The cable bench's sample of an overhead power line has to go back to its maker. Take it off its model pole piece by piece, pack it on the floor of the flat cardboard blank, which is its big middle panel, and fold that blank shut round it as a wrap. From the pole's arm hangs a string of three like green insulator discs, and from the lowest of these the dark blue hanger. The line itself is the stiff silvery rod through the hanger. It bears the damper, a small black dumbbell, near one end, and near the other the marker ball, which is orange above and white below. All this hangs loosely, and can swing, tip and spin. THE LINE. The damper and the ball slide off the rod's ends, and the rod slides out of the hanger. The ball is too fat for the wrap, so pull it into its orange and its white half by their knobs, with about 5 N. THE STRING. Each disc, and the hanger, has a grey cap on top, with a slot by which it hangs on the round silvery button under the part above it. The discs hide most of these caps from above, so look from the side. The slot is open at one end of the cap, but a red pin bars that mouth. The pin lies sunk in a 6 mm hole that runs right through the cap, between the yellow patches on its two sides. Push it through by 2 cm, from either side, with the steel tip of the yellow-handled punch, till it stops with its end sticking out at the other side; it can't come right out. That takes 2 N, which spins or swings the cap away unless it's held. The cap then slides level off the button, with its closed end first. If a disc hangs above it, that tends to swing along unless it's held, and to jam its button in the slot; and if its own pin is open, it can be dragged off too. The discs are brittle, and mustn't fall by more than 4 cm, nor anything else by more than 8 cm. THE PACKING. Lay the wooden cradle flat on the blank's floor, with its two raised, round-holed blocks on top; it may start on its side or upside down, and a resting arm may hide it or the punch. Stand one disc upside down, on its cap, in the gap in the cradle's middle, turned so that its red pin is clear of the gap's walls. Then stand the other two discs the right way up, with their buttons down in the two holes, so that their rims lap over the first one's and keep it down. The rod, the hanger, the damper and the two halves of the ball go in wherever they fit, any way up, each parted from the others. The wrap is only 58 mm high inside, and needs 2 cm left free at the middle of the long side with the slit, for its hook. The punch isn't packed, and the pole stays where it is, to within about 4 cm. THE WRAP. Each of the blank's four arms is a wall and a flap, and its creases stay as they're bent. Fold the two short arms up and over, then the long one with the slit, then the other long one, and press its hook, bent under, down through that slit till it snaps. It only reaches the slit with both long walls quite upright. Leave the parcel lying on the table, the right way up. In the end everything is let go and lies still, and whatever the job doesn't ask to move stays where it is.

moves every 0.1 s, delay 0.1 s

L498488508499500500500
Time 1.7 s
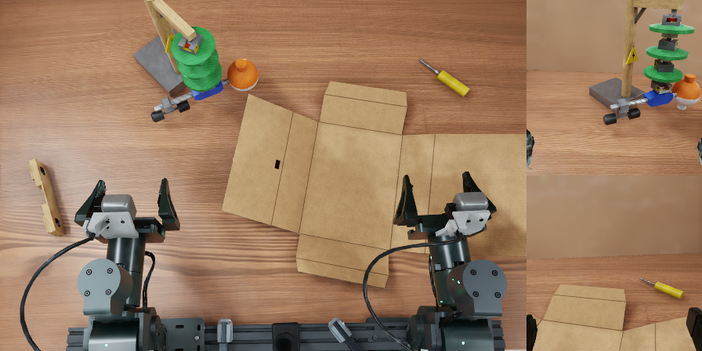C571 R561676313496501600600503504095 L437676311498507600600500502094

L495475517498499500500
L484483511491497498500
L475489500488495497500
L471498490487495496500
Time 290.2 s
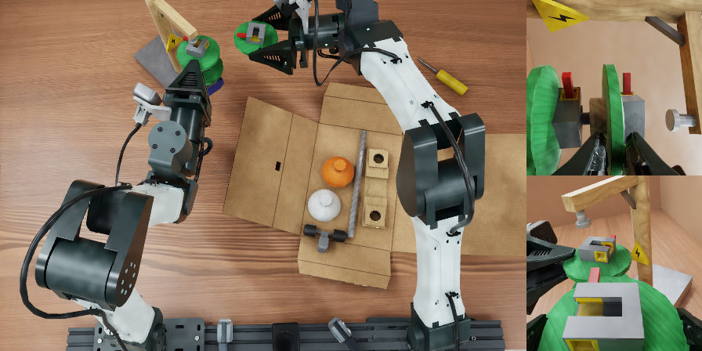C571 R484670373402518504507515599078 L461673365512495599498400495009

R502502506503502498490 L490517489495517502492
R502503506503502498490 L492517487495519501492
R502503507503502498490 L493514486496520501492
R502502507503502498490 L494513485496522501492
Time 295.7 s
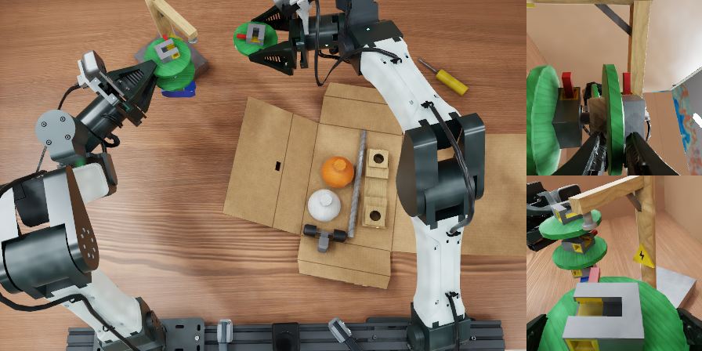C571 R484669372402517503505514599078 L447664358571489570494401491009

R501502503 L500506498
R502503503 L500505498
R502503503 L500505498
R502503505501502498490 L500506498
R503504508502503497490 L500506498
R503504510503504497490 L500506498
R502503510504504498490 L500506498
R502503510504504498490 L500505498
R502503509503503498490 L500506498
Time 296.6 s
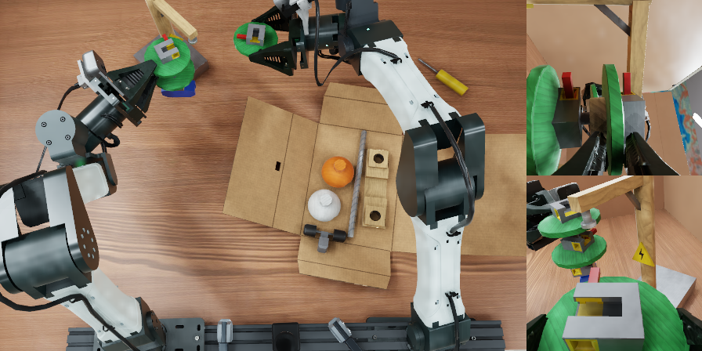C571 R484669373402518503506514599078 L447665358571489570494401491009

R502504508502503497490 L500505499
R502504508502503497490 L500504499
R502503509503503498490 L500504499
R502502509504503498490 L500504499
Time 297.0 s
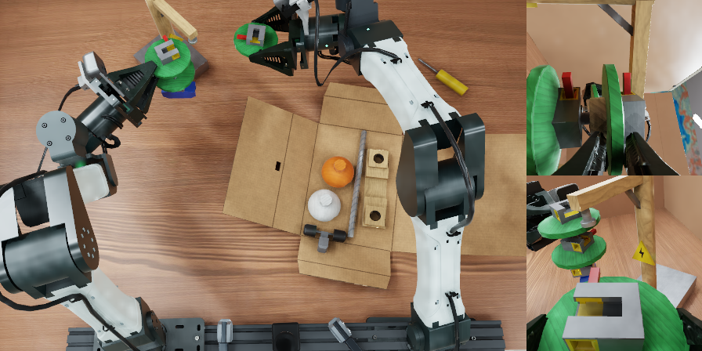C571 R484670372402518503506515599078 L447665358571490570494401491009

R502502509504503498490 L500504499
R502502509504503498490 L500504499
R502502509504503498490 L500503499
R502502509504503498490 L500503499
R502502509504503498490
R502502508503503498490
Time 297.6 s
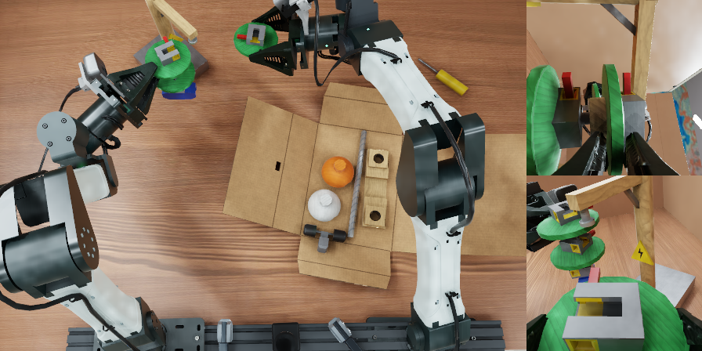C571 R484670373402518504506514599078 L447666357571490570494401492009

R502502506502502499490
R502502504
R501502503
R501502503
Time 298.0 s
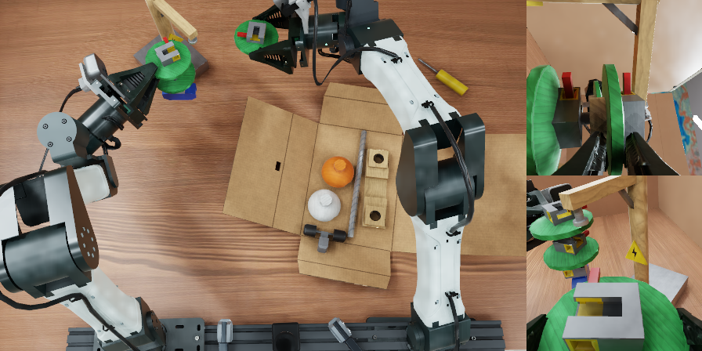C571 R484670374402519505508512599078 L447666357571490570494401492009

R501502503
R501501503
R501501503
R501500502
R501500502
R501500502
R501500502
R501500502
R501500502
R501500502
R501500502
hold
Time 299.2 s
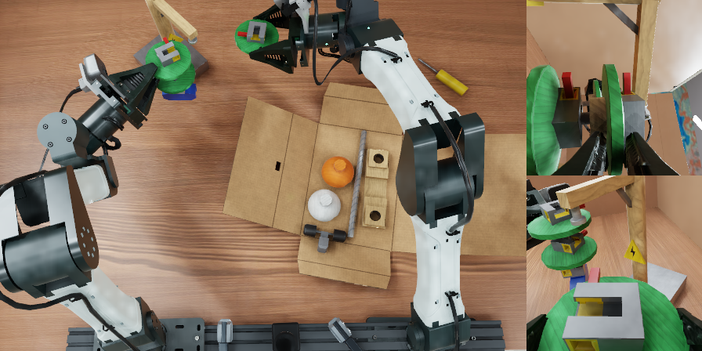C571 R484670374402519506508512599078 L447666357571490570493401492009

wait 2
L502499502
L505499504500499499492
L508499506500498499492
L510499507500497499492
L511500506
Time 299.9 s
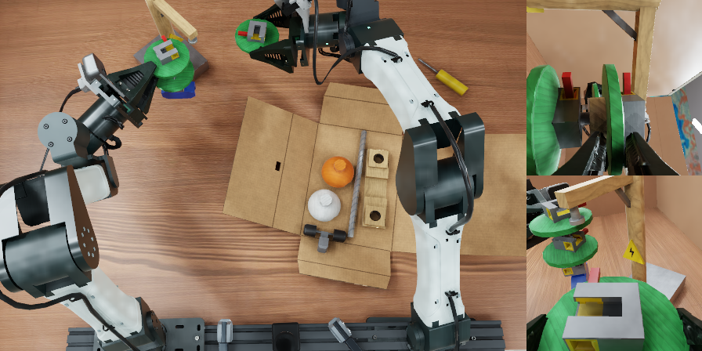C571 R484670375402519506508512599078 L447666358569489572493401492009

L511500505
L511499504501499500492
L511500504
L511500503
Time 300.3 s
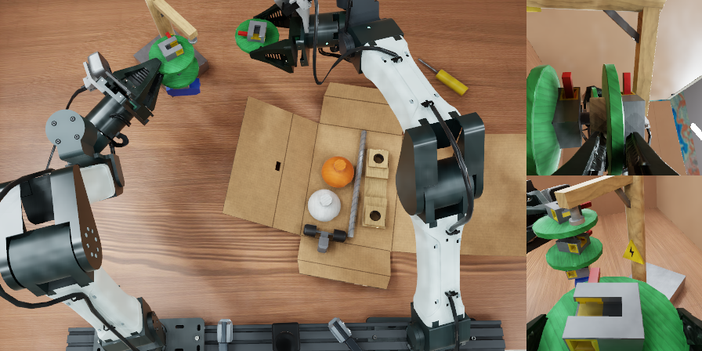C571 R484670375402519506508512599078 L449666360567489573492401492009

L510500503501499501492
L508500502
L507500501
L506500500
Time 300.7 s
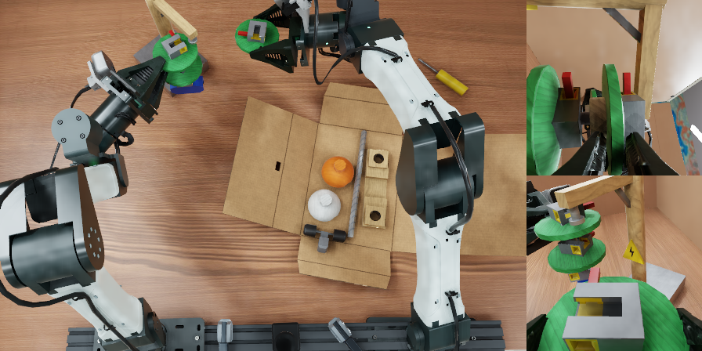C571 R484670375402519506508512599078 L450666361566488574492401491009

L506500500
L507500500
L507500500
L507500500
L507500499
L507500499
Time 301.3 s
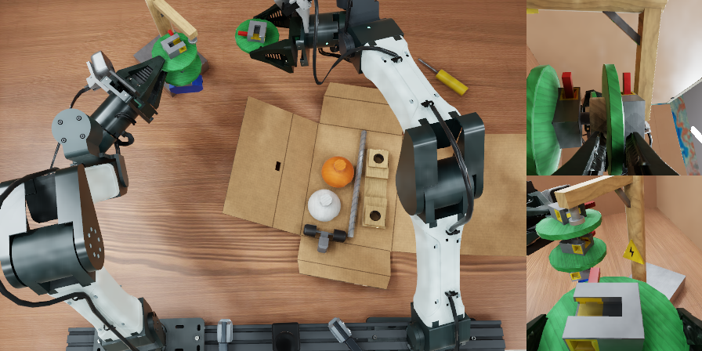C571 R484670375402519506508512599078 L450666361565488575492401491009

L506499499
L505499500
L505499499
L505499499
L504499499
L504499499
L504499499
L504499499
L505499499
L504499499
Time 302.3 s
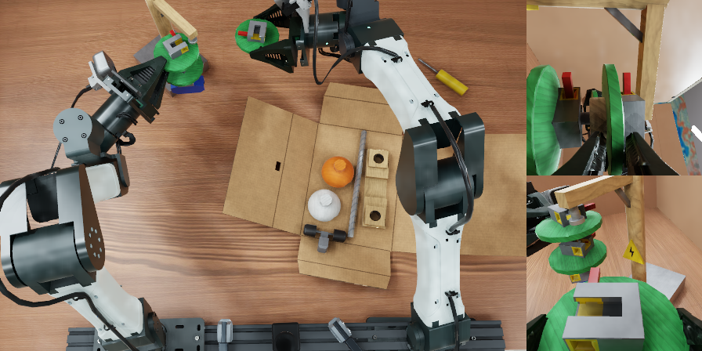C571 R484670375402519506508512599078 L451666361566488575492401491009

L503499500
L502499500
L502499500
L502498500
L502498500
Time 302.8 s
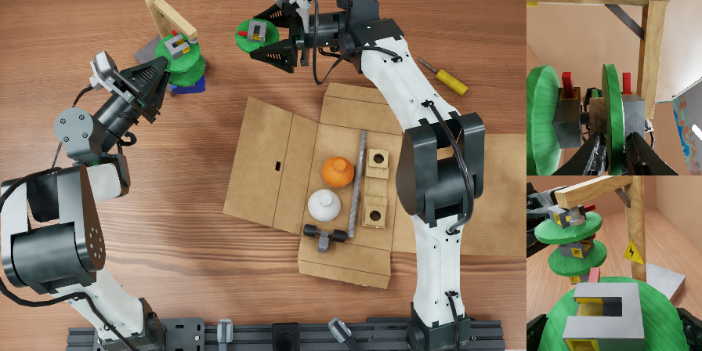C571 R484670375402519506508512599078 L451666361566489574492401492009

L501498500
L501498500
L501498500
L501498500
L501497500
L502498499
L502498499500501500492
L503498499
L503498500
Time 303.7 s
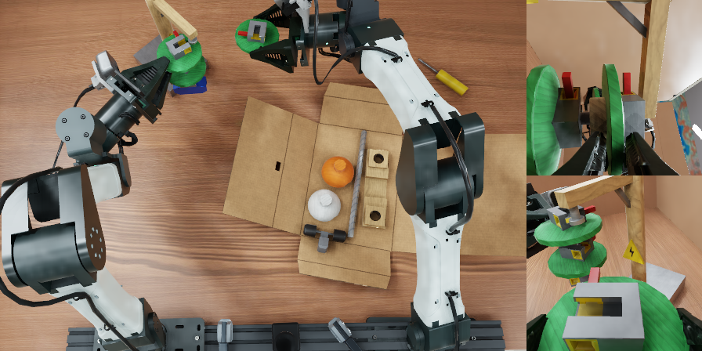C571 R484670375402519506508512599078 L452667361566489574492401492009

L504498500501500499492
L504497501
L504498502
L504499503500498499492
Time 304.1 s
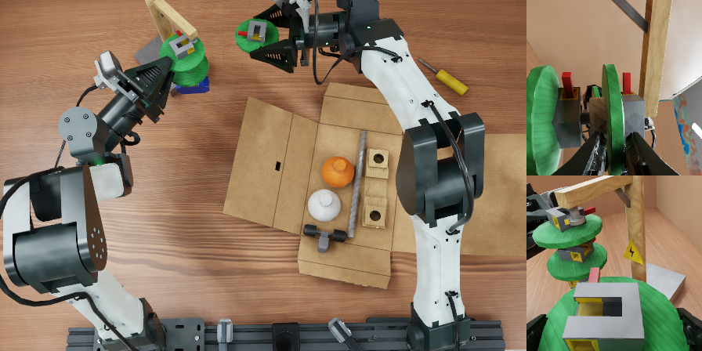C571 R484670375402519506508512599078 L453666361567489574492401492009

L504499503
L505499503
L504499502
L502499501
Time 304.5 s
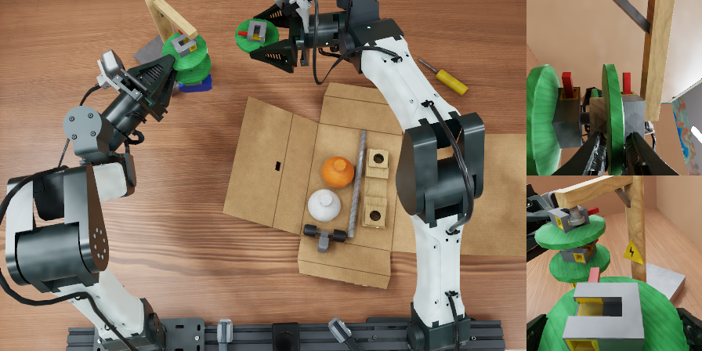C571 R484670375402519506508512599078 L454666362565488575492401492009

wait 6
L502499500
L503500501
L505500502500499500492
L507500503500498500492
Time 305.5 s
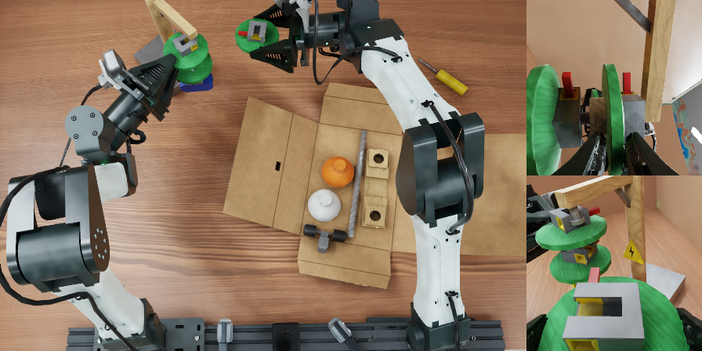C571 R484670375402519506508512599078 L455666362565488575492401492009

L508499503501498499492
L507499503501498500492
L507499503501497500492
L507499503
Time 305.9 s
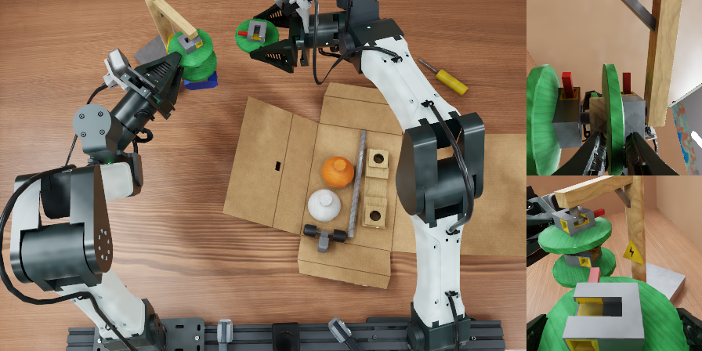C571 R484670375402519506508512599078 L457666363563488577491401491009

L506499503501497500492
L505499502
L504499501
L502499500
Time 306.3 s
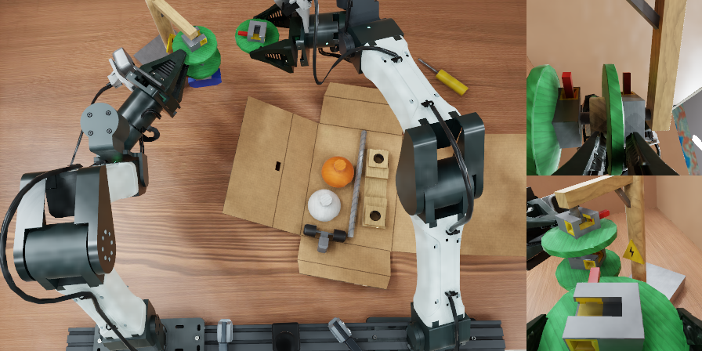C571 R484670375402519506508512599078 L459666364561487578492401491009

L502499500
L502499500
L502499500
L502499500
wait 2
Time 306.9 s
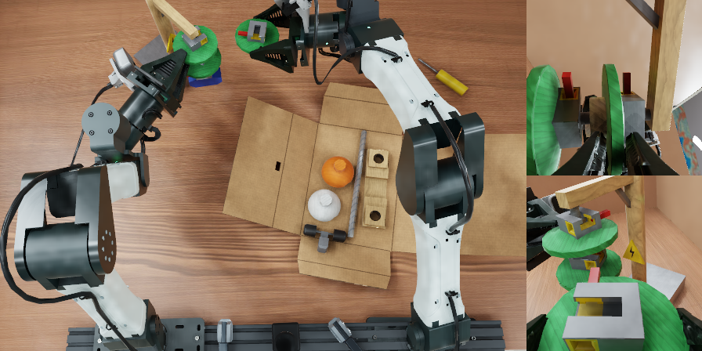C571 R484670375402519506508512599078 L459666365560487579492401490009

hold
hold
L501500499500500500529
L501500499500500500529
L500500499500500500519
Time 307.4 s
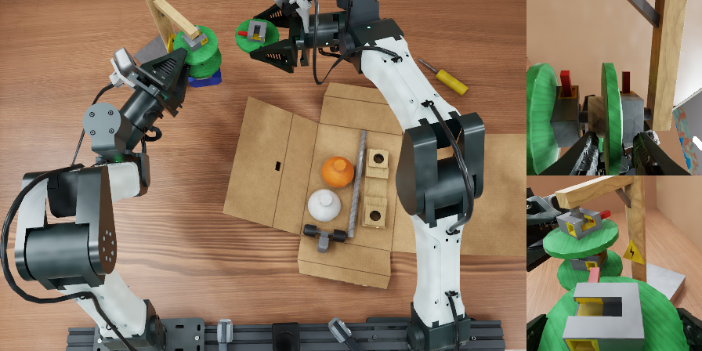C571 R484670375402519506508512599078 L460666365561487579492401490027

L496500500
L495500500
L496500500
L496500500
L496500500
L496500500
L496500500
R501499494496505505490 L487500501500497500500
R502499488492510509490 L477500502500495500500
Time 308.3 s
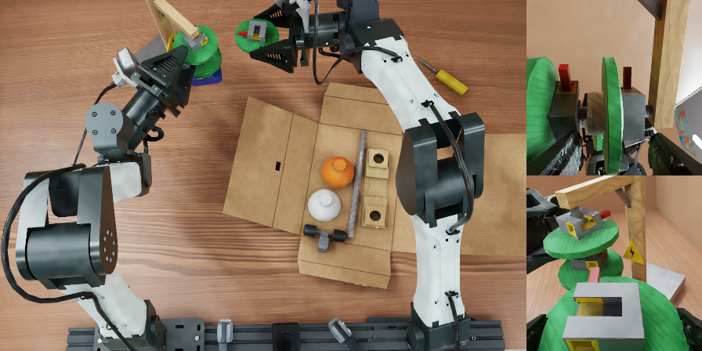C571 R484670375402518507509508599078 L460666365561487578492401490037

R504502478479514512490 L469500503500493500500
R504494475473516513490 L466501503500492500500
R504487476472517515490 L468501502500493500500
R502486477473517516490 L468502502499493500500
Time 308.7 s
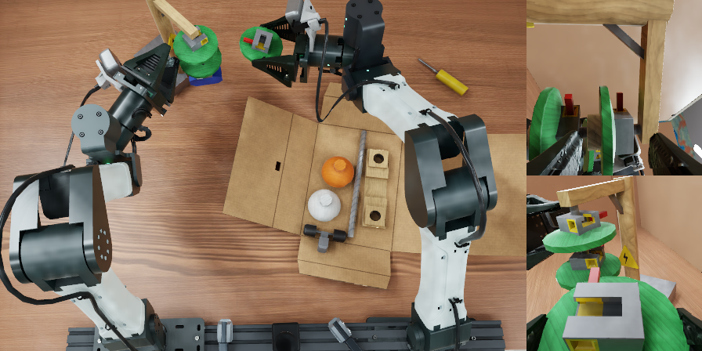C571 R487672372402505520520514597078 L452666366555487582492401489037

R500489478473516517490 L485502490492499499500
R499492479474517517490 L502501479485506498500
R501492481475518517490 L516495467483511498500
R502489482478518518490 L521488463485514498500
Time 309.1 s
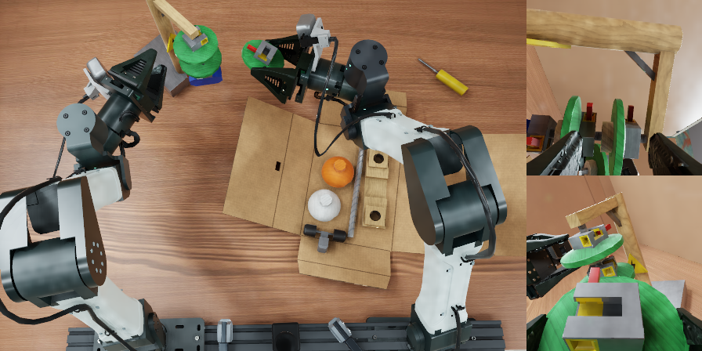C571 R487671365406495534531535588078 L447668363553497585490401503037

R504487482480519519490 L521491462484516497500
R505487483481519519490 L522495462483516497500
R506488483481520519490 L522495463483517497500
R507488483482520519490 L523491465485517497500
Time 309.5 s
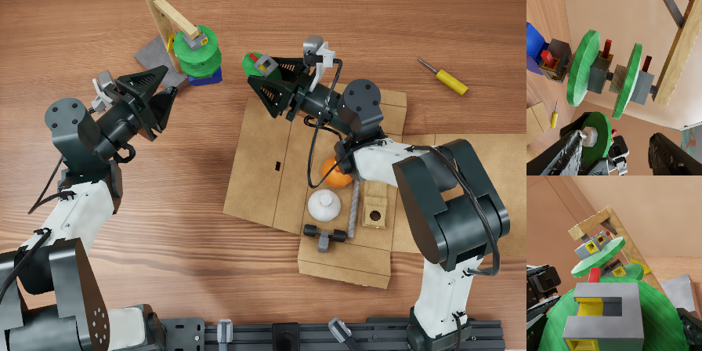C571 R488671360415488551537555575078 L454668352563514576488405528037

R509487483483521519490 L524485471487517497500
R511488483484521519490 L525480476488517497500
R512487483485522520490 L525478479489517497505
R513488483485522520490 L527479480489518496505
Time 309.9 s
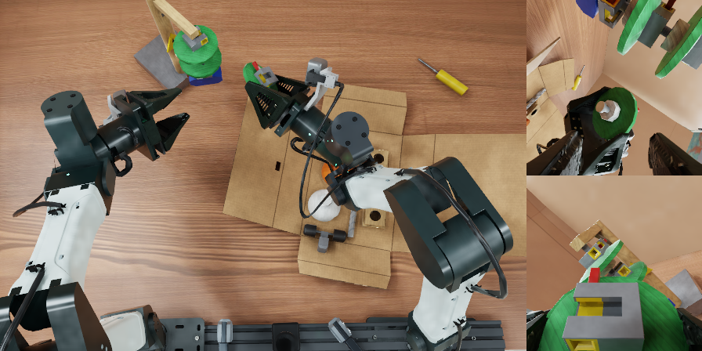C571 R488670355427486567539572558078 L460669341573530561488417554038

R514489482485522520490 L527479483490518496506
R516489482486522520490 L528480486489518495500
R517490482486522520490 L527484490488517495507
R518492481486522520490 L527488492486517494505
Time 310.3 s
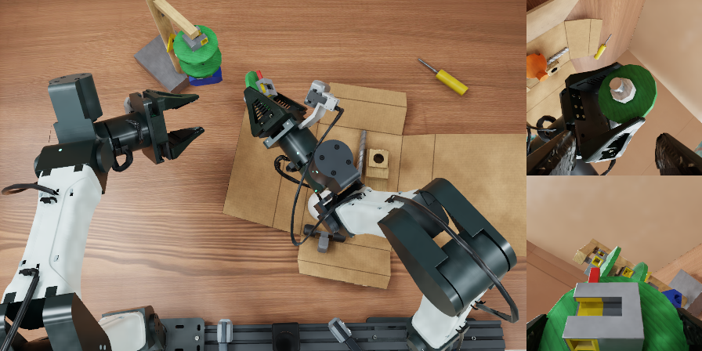C571 R489669349443486581536584540078 L468666334583538542495430572046

R519494480485522520490 L526488493486516494506
R520495480485522520490 L526487494487516493500
R520495482488521519490 L525489497491513494505
R520495484490518516490 L524492501495510494500
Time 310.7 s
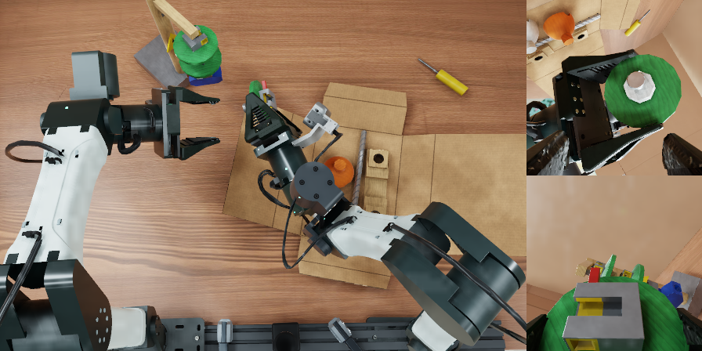C571 R490668344461491591528594522078 L476665331588542520505448585053

R518498487492515513490 L521494501496507494500
R516496488494512512490 L517495500494505494500
R513495489496510510490 L513495500494503495500
R511494487496509510490 L509495500495502495500
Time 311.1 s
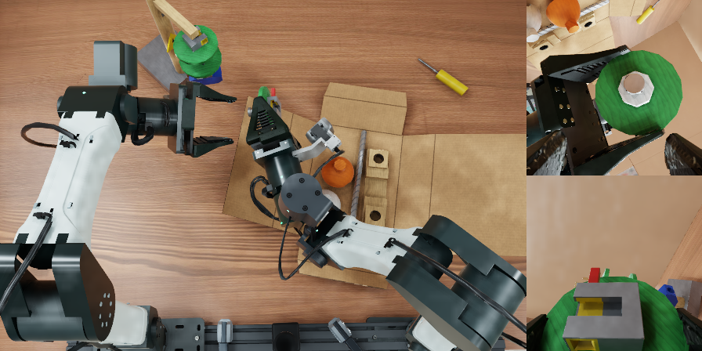C571 R493669342474495596521597510078 L481665330590541513511449585055

R510492486495509511490 L506494501495501495500
R509490485495510512490 L504494501496501495500
R509487486496510514490 L504494501496501495500
R508485489498509513490 L504494501496501495500
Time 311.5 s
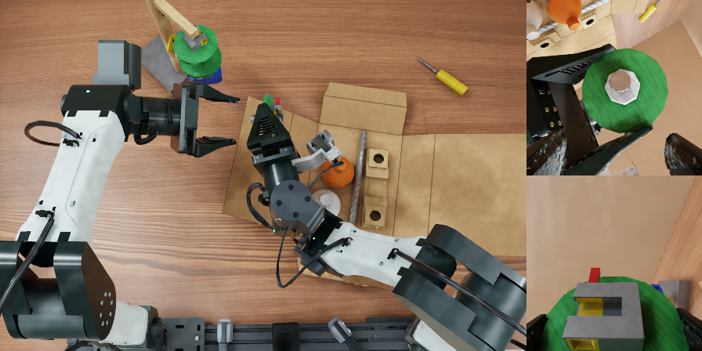C571 R494671339481501598518598503078 L482665330590541512512450586055

R507484492500506511490 L504494501496501495500
R506484494501504508490 L504494501496501495500
R505485495502503506490 L503496501497500496500
R503486495502502506490 L502497500498500498500
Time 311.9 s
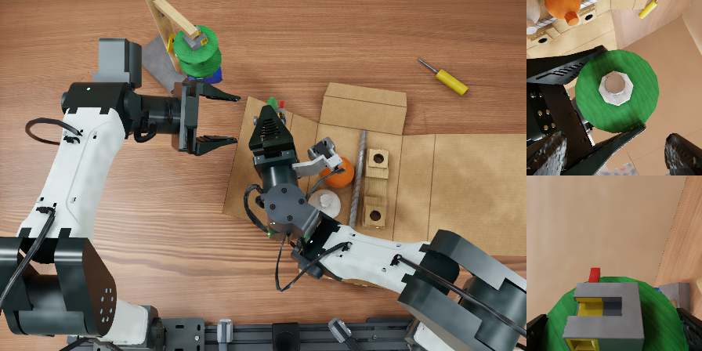C571 R495671337487503599513599499078 L482664330591540511511451586055

R502486495502501506490 L502498500
R501486494502501506490 L501499501
R501486494502501505490
R501486494502501505490
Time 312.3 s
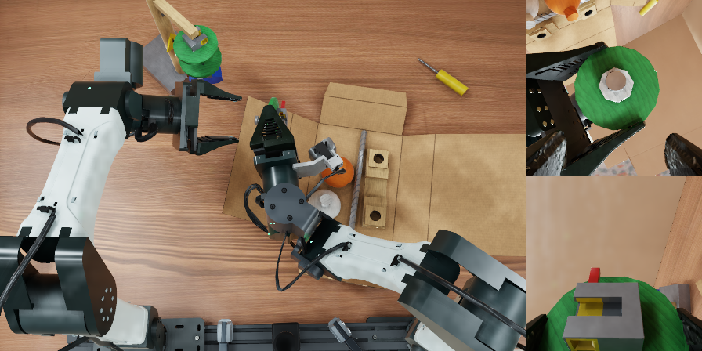C571 R496671337488503599512599498078 L483663330592538510510452587055

R501486495502500505490
R501486495502500505490
R501486495502500505490
R501486495502500505490
R501486495502500505490
R502480492503500506490
R502477490503501507490
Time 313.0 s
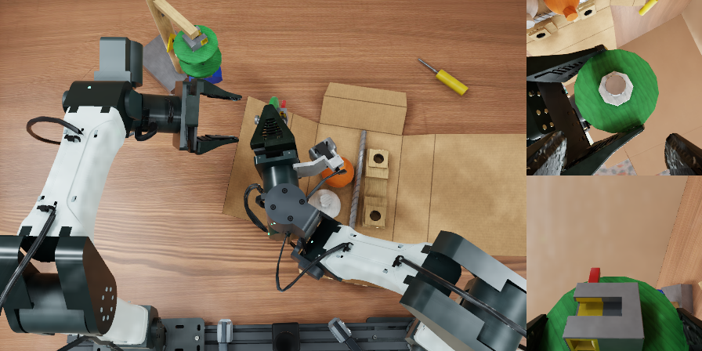C571 R496669337488502599510599499078 L483663331592538510510452587055

R502484492502501505490
R502493496501501503490
R501498498
R501499498
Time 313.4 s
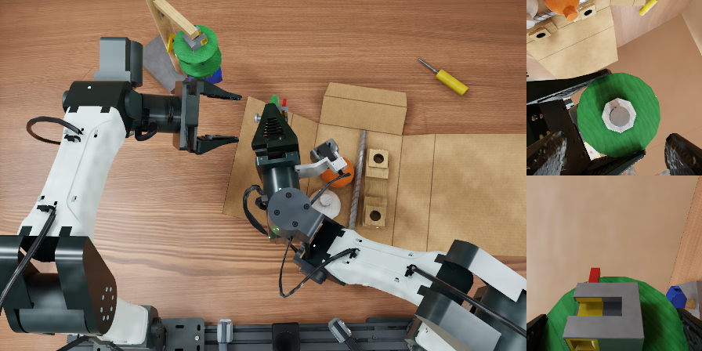C571 R496665335488499599506600502078 L483663331592538510510453587055

R500502500500501500490
R500505501499501499490
R500507502
R499510503499500498490
R499510503
R499510503
R499508502
R499507501
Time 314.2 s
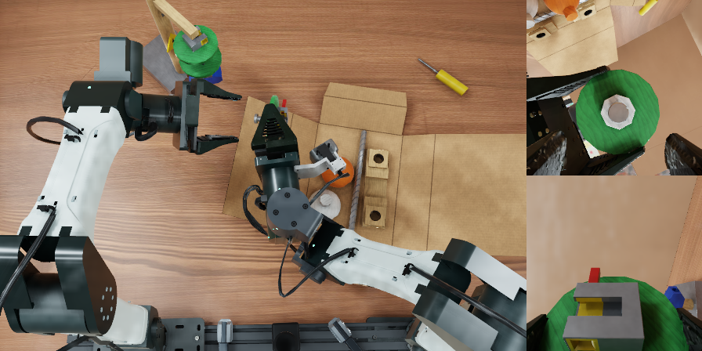C571 R496665335488500599506600501078 L483663331592538510510453587055

R499507501
R499507501
R499507502
R500507502
R500506501
R500505501
R500505501
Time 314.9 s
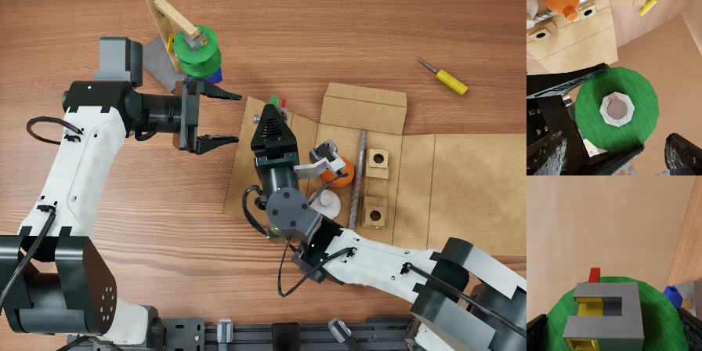C571 R496666336488500599506600501078 L483663331592538510510453587055

R500505501
R500505501
R499505501
R500505500
R500503500
R500502500
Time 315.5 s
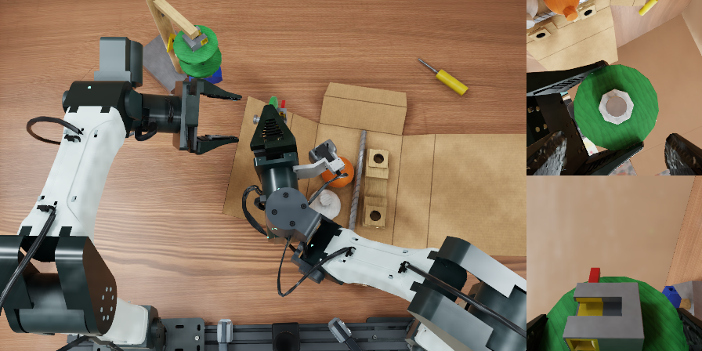C571 R496667336488500599507600501078 L483663331592538510510453587055

R500502500
R500502500
R500502500
R500502500
R500502500
R500502500
R500502500
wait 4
L508503501
L516506502501499499500
L514507498
L512512492492498500500
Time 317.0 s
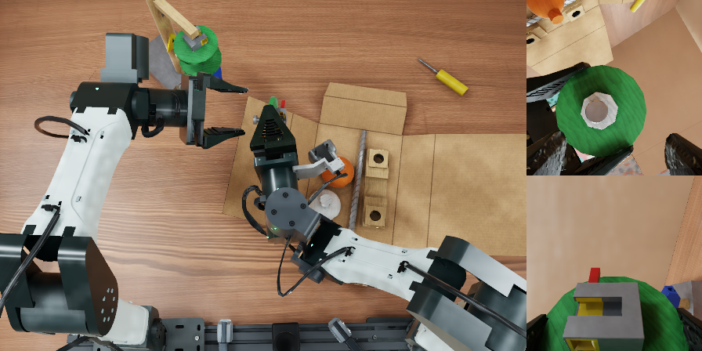C571 R496667336488500599507600501078 L486663333593536511511447584055

L511509494494497501500
L512509495496498501500
L507508493495498502500
L504507494496497502500
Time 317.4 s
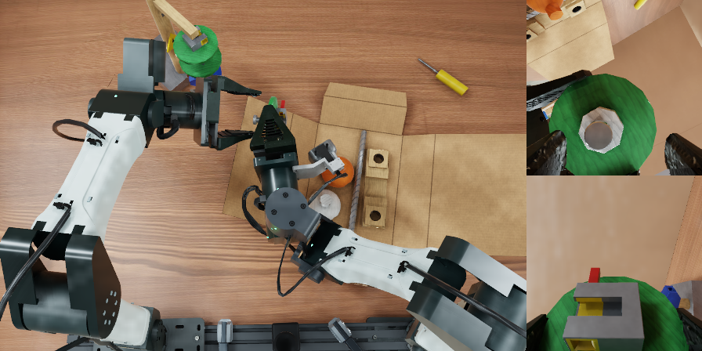C571 R496667336488500599507600501078 L491665333593535510510449585055

L504507495497497502500
L506508494497498502500
L506507494498498502500
L505507495498498502500
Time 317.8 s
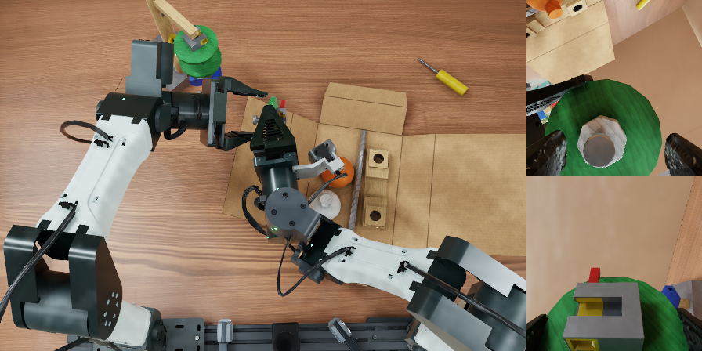C571 R496667336488500599507600501078 L494666333593535510510450586055

L504507495498497502500
L501506495498497502500
L501505493498498502500
L500504493498499502500
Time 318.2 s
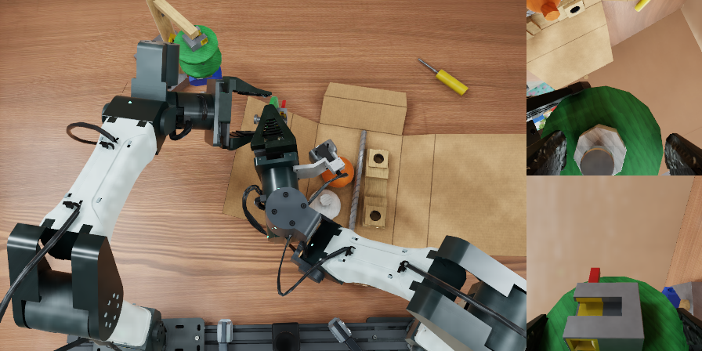C571 R496667336489500599507600501078 L495667334593535511509450586055

L500503493
L500503493
L500503493
L500503493
L500503493
L500502493
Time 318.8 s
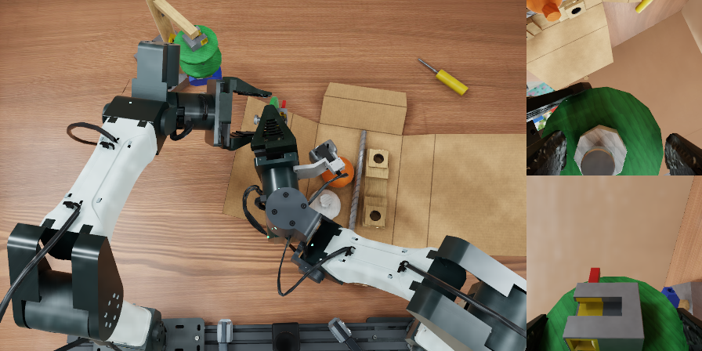C571 R496667336489500599507600501078 L495668334593536511509451587055

L500502493
L500502493
L500502493
L500502493
L500502493
L500501495
L500500497
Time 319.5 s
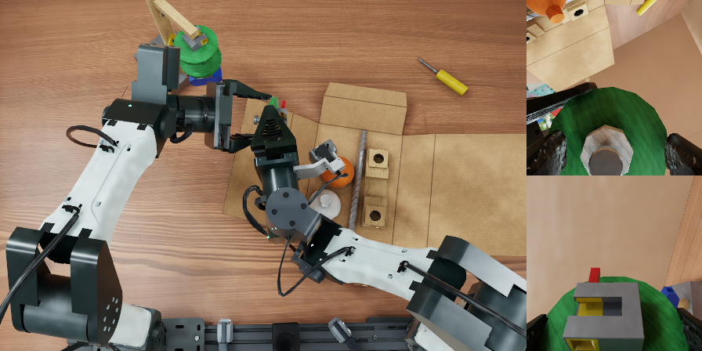C571 R496667336488500599507600501078 L495668333592537511509451587055

L501500498
L501500498
L501500498
L501500498
L501500498
L501500498
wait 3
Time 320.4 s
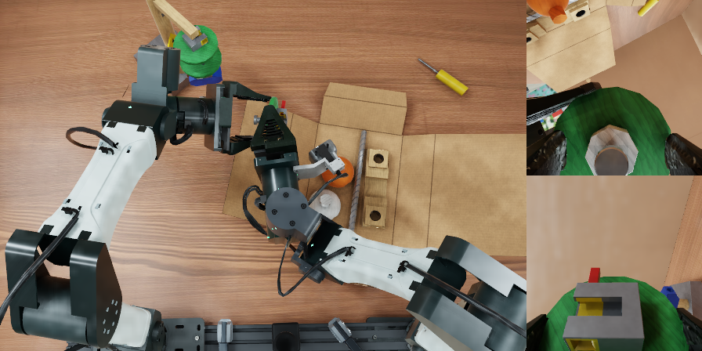C571 R496667336488500599507600501078 L495668333592537511509452587055

hold
L501499499500500500460
L501499499500500500460
L499497501501500500467
L499497501500500500472
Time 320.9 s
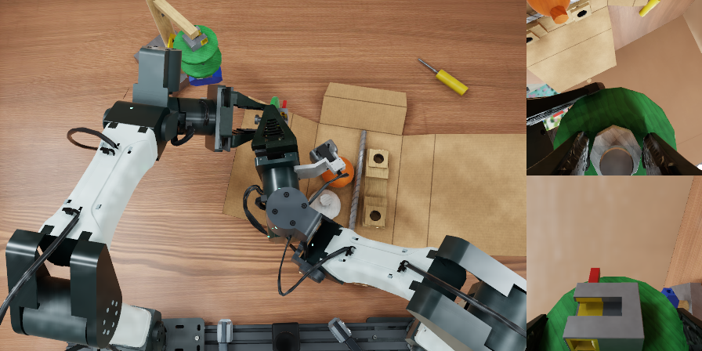C571 R496667336489500599507600501078 L495669332592538511509452587029

L499498501500500500472
L500497501501500499472
L500497501
L499498500
L499498500
L499498500
L500498500
L500498500
L499498500
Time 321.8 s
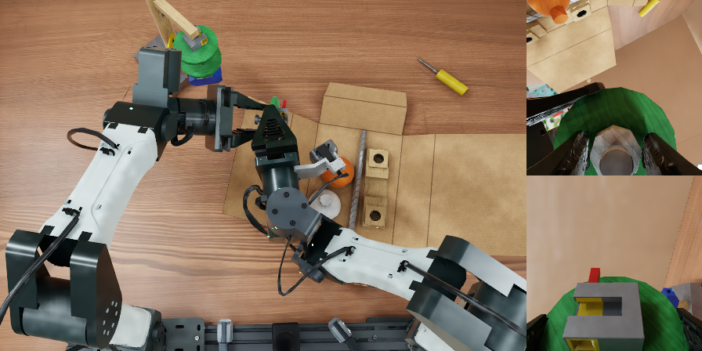C571 R496667336489500599507600501078 L495669332592538511509452587029

L499498500
L500498500
L500498500
L499498500
L500498500
L500498500
R500499500500500500518 L499498500
R500499500500500500518 L500498500
R500499500500500500515 L499498501
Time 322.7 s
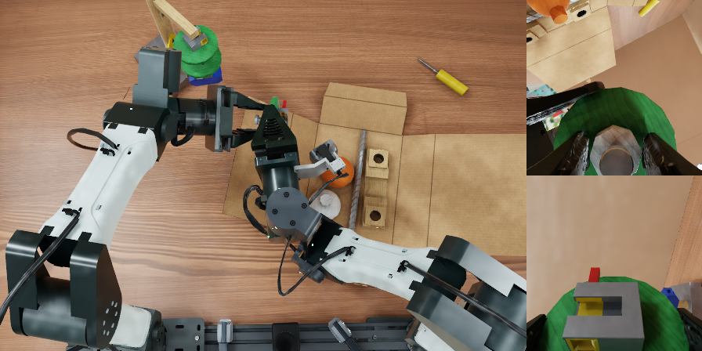C571 R496667336488500599507600501086 L495669332592537511509452587029

R502499500 L498497502
R503500501 L497497503
R503500501 L497497503
R503500501 L497497503
R503500501 L497498503
R503500501 L497498503
R503499500 L497498503
R503496493 L497498503
R504493486 L498498503
